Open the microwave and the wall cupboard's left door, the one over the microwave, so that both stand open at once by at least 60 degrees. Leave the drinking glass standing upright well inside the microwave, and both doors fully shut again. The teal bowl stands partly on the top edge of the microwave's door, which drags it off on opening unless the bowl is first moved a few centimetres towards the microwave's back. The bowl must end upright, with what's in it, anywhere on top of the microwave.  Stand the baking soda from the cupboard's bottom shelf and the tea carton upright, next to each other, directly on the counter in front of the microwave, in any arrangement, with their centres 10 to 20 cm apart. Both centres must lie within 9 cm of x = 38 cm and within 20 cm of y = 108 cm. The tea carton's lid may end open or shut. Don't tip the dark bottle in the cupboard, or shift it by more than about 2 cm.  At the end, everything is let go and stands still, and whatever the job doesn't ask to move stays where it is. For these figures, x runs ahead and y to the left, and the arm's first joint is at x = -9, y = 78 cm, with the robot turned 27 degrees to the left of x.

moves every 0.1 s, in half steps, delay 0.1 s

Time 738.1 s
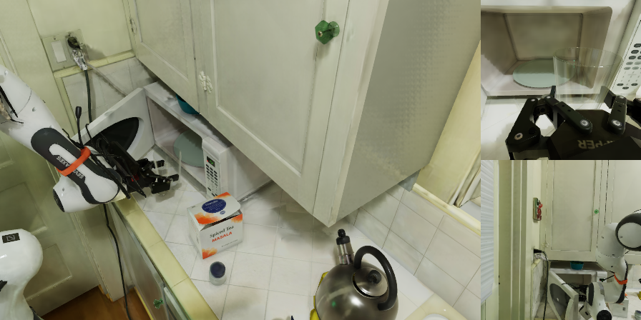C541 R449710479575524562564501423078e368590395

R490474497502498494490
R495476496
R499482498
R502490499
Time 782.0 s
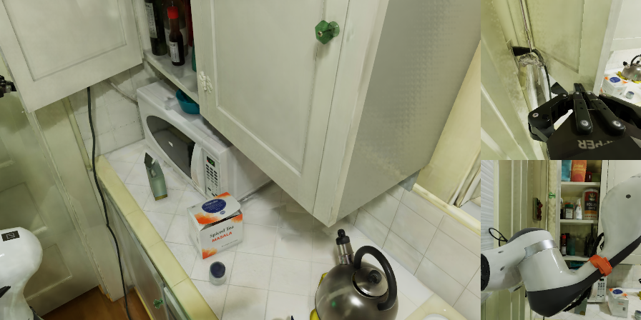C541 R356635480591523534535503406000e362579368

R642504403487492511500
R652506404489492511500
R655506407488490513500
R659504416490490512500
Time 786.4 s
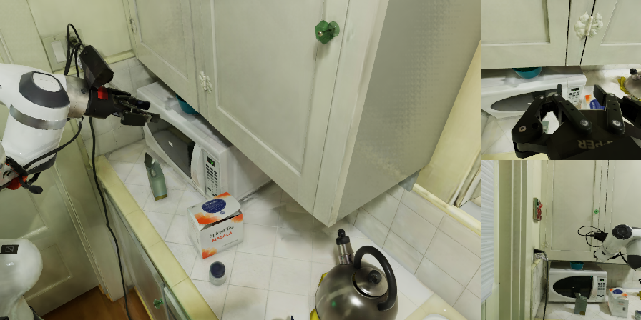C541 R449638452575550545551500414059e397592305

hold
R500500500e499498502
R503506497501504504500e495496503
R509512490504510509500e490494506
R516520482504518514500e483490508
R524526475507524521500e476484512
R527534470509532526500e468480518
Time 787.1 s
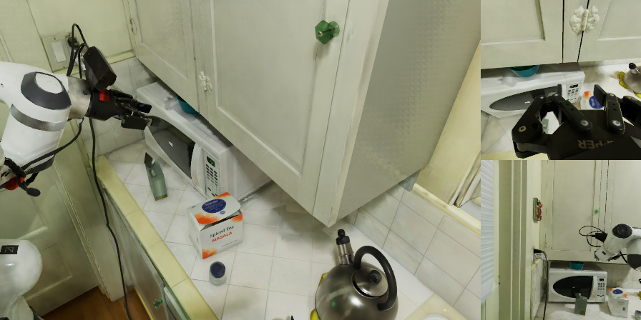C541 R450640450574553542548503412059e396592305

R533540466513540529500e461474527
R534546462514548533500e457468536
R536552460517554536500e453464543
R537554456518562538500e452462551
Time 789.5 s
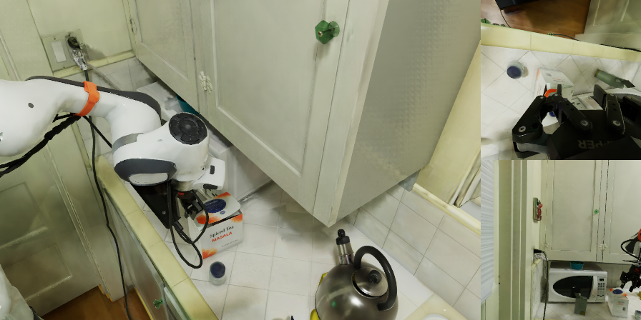C541 R465686417482592535441461571059e379576346

R603528496519604545500e568506546
R605526490519600543500e568508540
R606526486519594543500e567510534
R605524480518588540500e565512529
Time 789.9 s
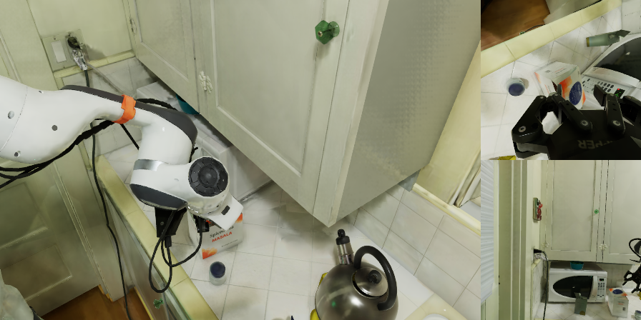C541 R476689416485581556494442581059e385576351

R603524475516580538500e564512522
R597522471517574536500e559512519
R592522470516566533500e556512514
R583522469512560530500e551512512
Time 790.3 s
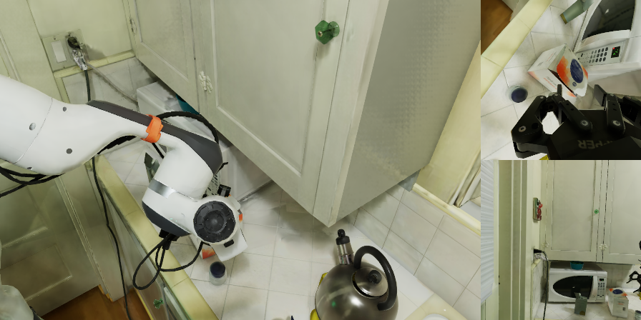C541 R488690414495571571535435567059e392577353

R575522469511552528500e547512509
R566520471508542523500e542512508
R556520472505534518500e536510506
R544518477501524513500e530508504
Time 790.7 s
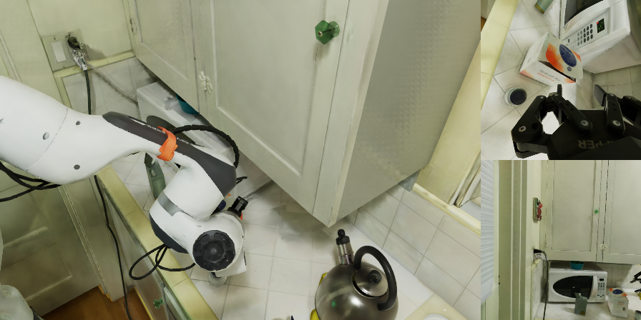C541 R496690410505564577557435551059e396578354

R533518484497516510500e524508505
R526516491496510507500
R523516494496508507500
R521516493496508507500
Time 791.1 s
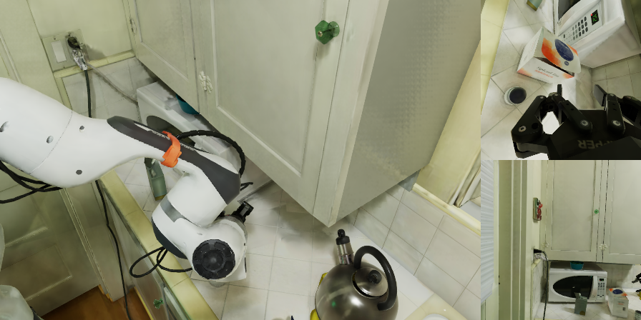C541 R498691409507563578561436546059e397579354

R521516491495508505500
R519516493495506505500
R512512495
R505508497
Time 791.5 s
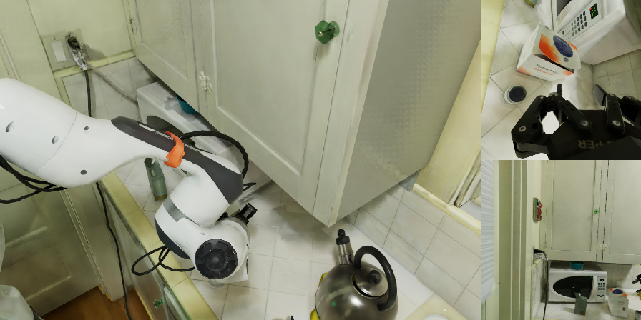C541 R500692408508564577564438545059e399579354

R501504496
hold
R497498497
R496498499
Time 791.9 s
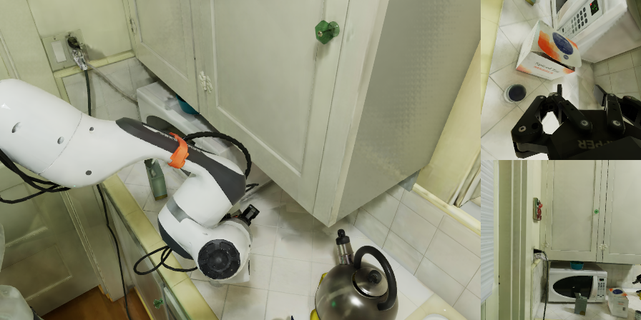C541 R501693408508564576565439545059e400579354

R494498498
R496498499
R496496499
R496496499
R498496499
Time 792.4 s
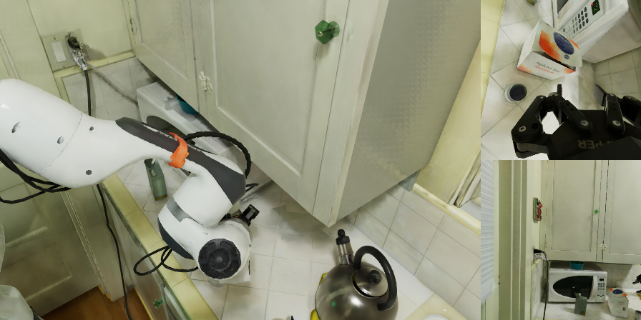C541 R501693408508565576565439546059e400579354

R498496499
R498496499
R498496499
R498496499
R496498499
hold
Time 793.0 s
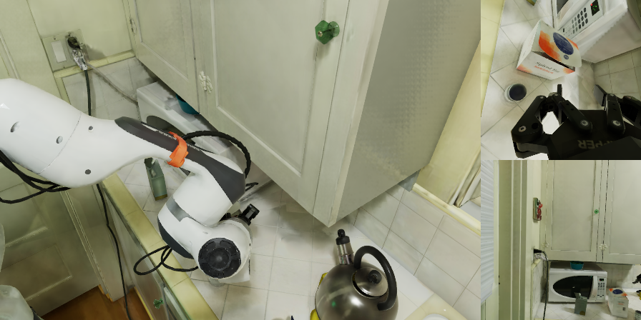C541 R501693408508565576565439545059e400579354

R496502499
R496502499
R496502499
R503522511500492500500
R512540524501486498500
R527576545499474498492
R544604564497464495492
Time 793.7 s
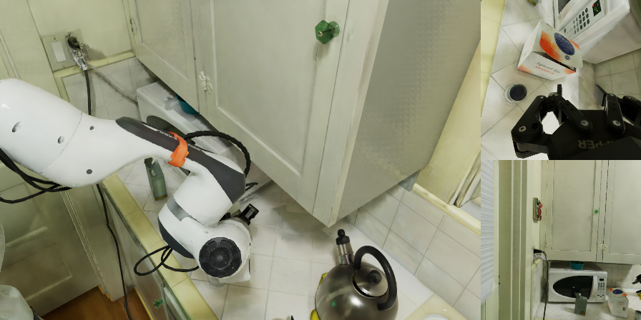C541 R501694409507565575564439547058e402580355

R554624573499460496490
R559636579499458496500
R547630569501468498495
R536620558502476499500
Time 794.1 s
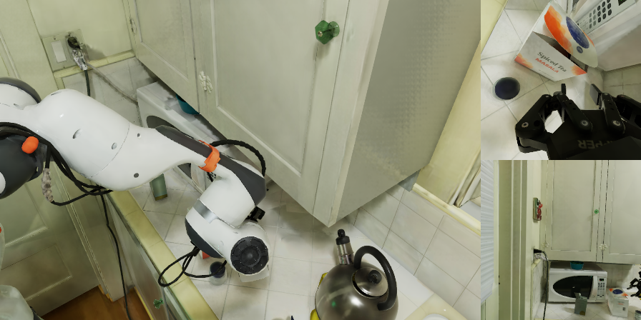C541 R505709417496567574554439558046e416587360

R520602547502484499500
R511584543505490497500
R503558542505494495500
R500540544505496495500
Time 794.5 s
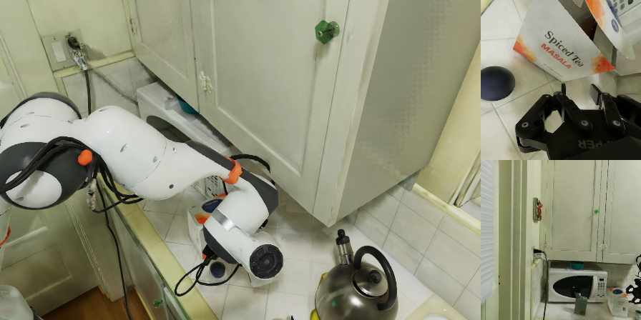C541 R505723423489568573551441563046e427595365

R499526541504498495500
R499518539502500492500
R504514530502500492500
R504514522502500494500
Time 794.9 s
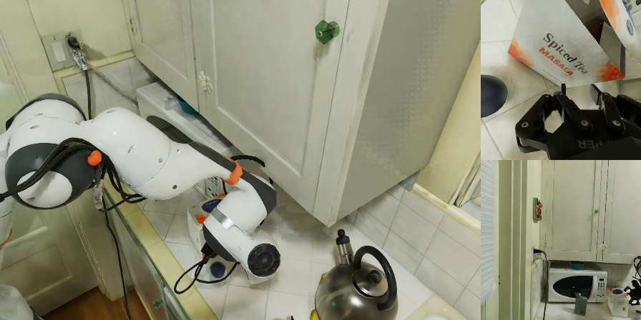C541 R504725427488567573550440563046e428597366

R506514514
R507514510
R508514508
R508514508
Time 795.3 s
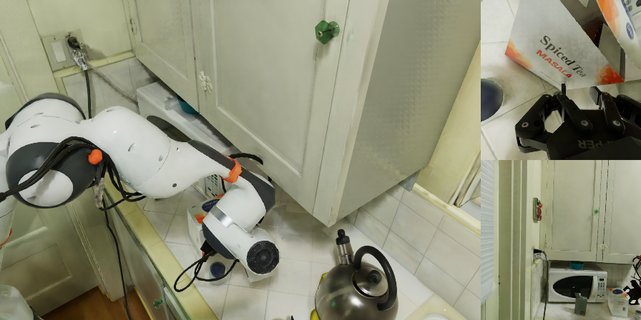C541 R503725428488567573550440563046e428597367

R506514508
R505512505
R505508504
R506504502
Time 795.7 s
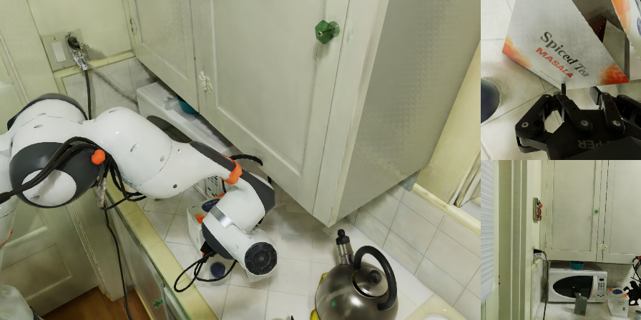C541 R504727429490567574549439562046e429598368

R506500502
R504498501
hold
hold
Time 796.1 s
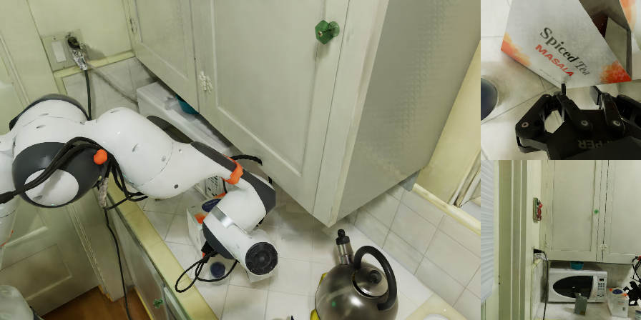C541 R504727429490567574548439562046e429598368

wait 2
R479498494497504503500
R458498488494508507500
R435498486486514513500
R419494484481518517500
R408486493481520517500
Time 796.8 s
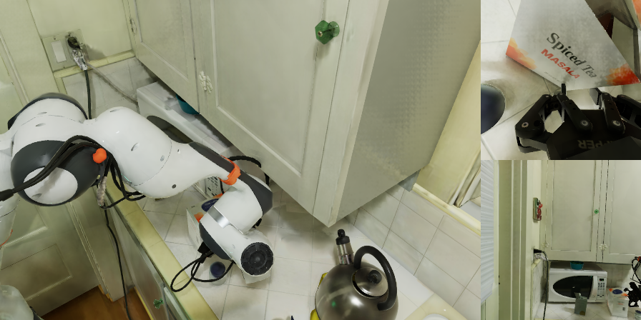C541 R501729429490569572552442562046e427597369

R400480501481520517500
R401480514486516513500
R402480522491510510500
R411482535494502507500
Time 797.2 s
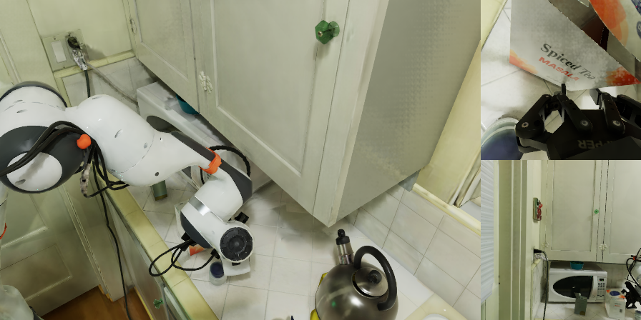C541 R491729431491573567560450562046e421593370

R420484542496498505500
R432484549497494503500
R439486555498490501500
R447488556498488501500
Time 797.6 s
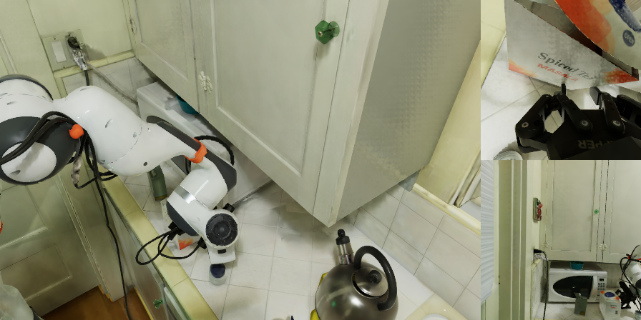C541 R481729438488574566559452565046e417591372

R451488555498488501500
R467488536498494501500
R480488519
R490490506
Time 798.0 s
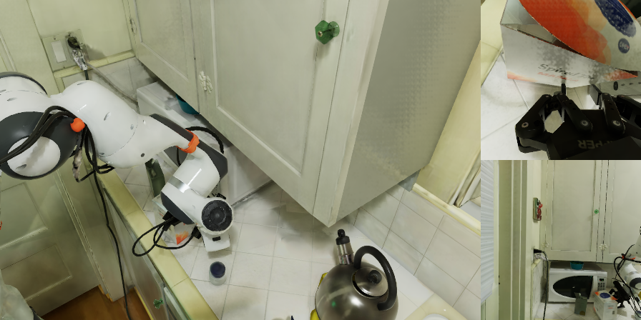C541 R476728446484574565555452568046e416591374

R494490498
R494490498
R494490498
R494490498
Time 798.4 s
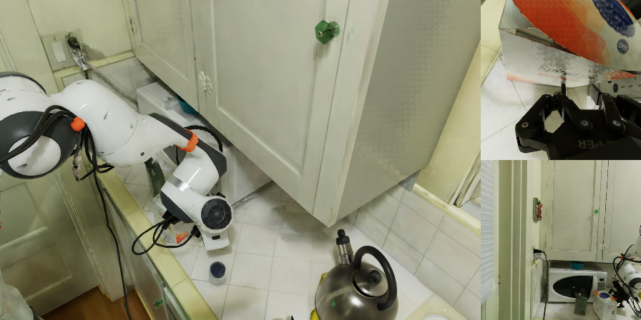C541 R475728447484574565556452568046e416591375

R495490496
R493494494
R494496492
R494500492
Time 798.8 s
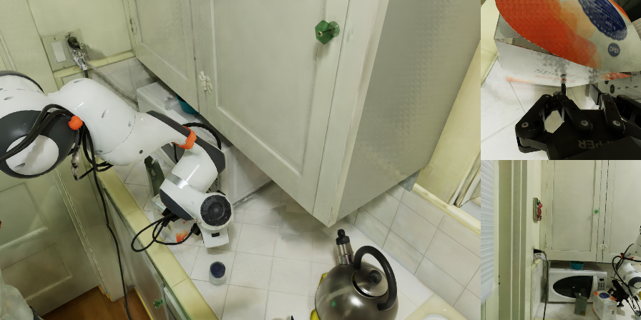C541 R475727448484575565556453568046e415590374

R496502493
R497502495
hold
hold
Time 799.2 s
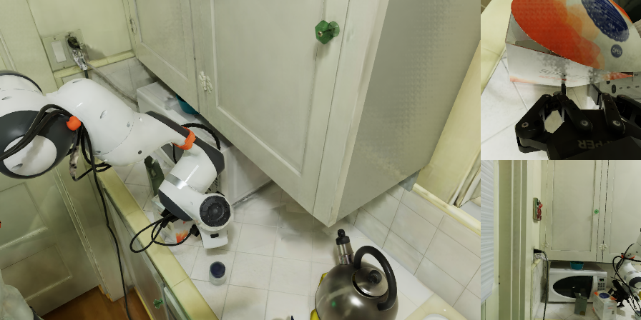C541 R475727446484575564556453568046e415590374

hold
R507494481
R515490461
R519468433502502499506
R516446413506504500506
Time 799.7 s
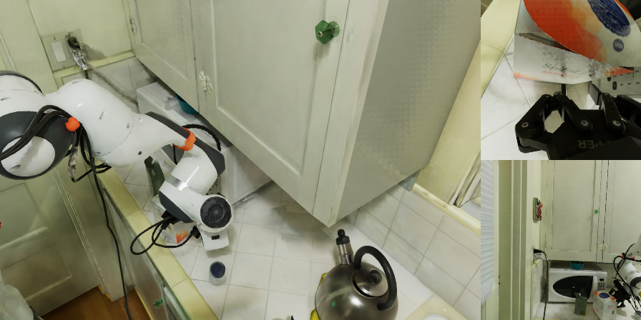C541 R476727443485575564556453569047e414589372

R498406404513510497519
R480374403518514497515
R464360407521516493529
R454356414521516493520
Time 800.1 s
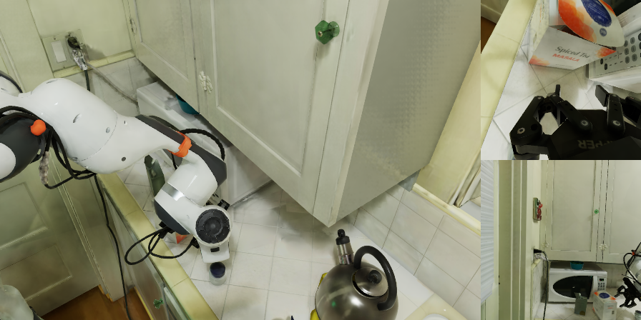C541 R479717429490574567560451563066e406583364

R455376431518512495518
R459398447518510497510
R469434470513506499500
R478462490510502503500
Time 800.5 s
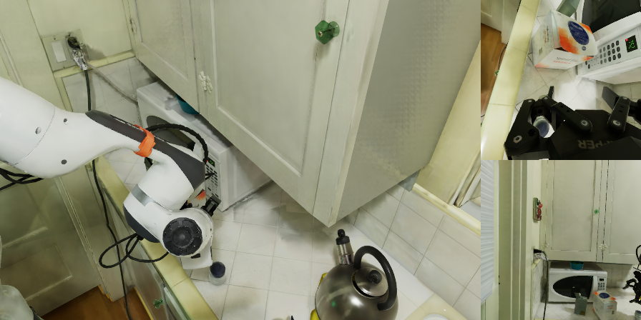C541 R475700418499569572562444555084e389577354

R485482500507500504500
R493490504505498504500
R498494506505498504500
R500492506505498504500
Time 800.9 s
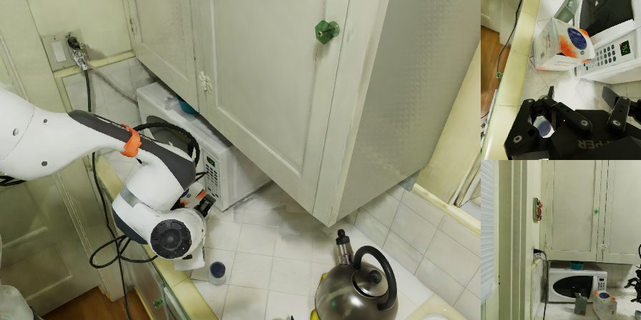C541 R473697416500569573562443554084e384576352

R503492505
R505494505
R505494504
R507496506
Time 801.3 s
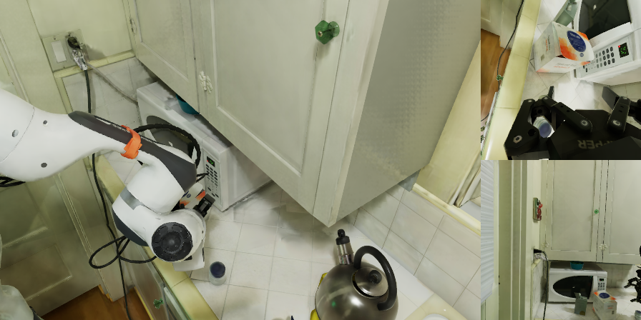C541 R472697417499567574563443553084e384576352

R505498505
R503500505
R501502502
R501504502
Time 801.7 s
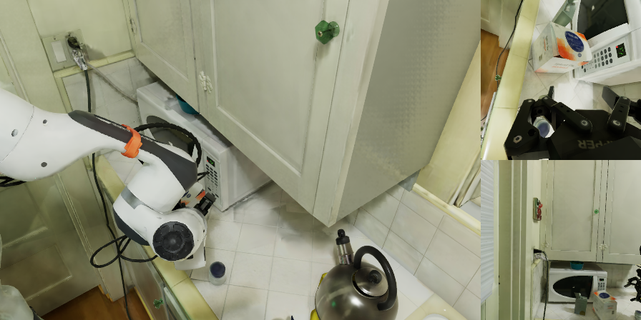C541 R473696417499567574563442553084e384576352

R501504502
R502504501
R502504501
R502504499
hold
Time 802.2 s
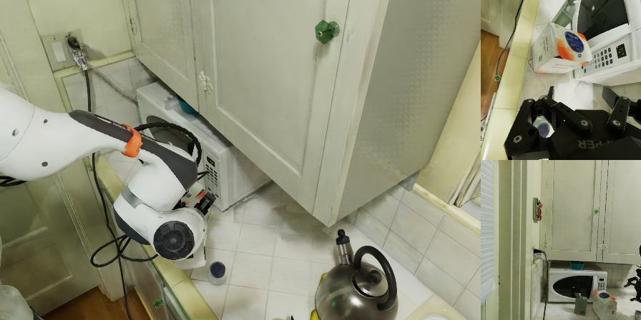C541 R472696417498567574563443553084e384576352

hold
hold
hold
hold
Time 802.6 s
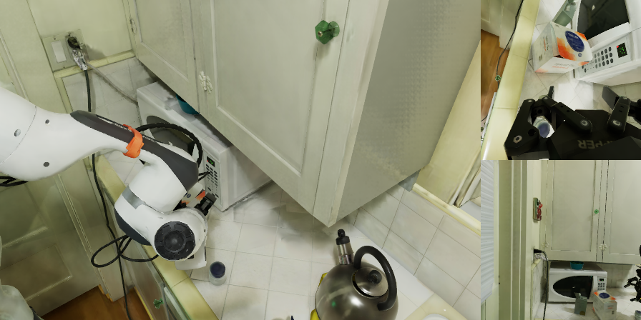C541 R473696417498567574563443553084e384576352

hold
hold
hold
hold
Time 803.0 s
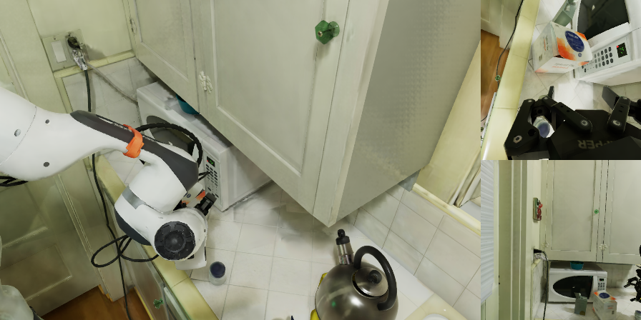C541 R473696417498567574563443553084e384576352

hold
hold
hold
hold
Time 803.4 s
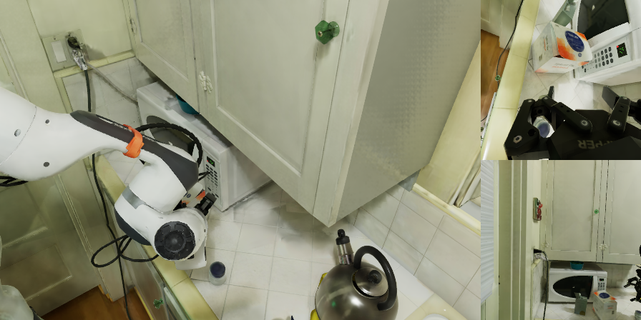C541 R473696417498567574563443553084e384576352

hold
hold
hold
hold
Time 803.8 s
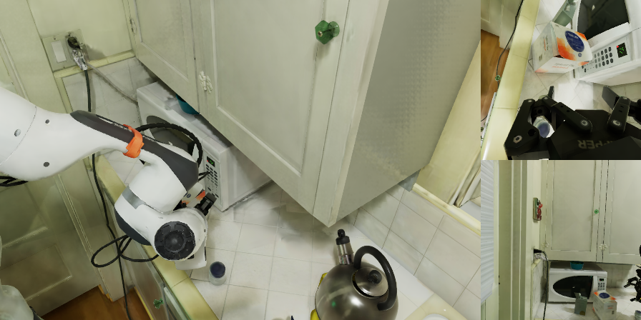C541 R473696417498567574563443553084e384576352

done
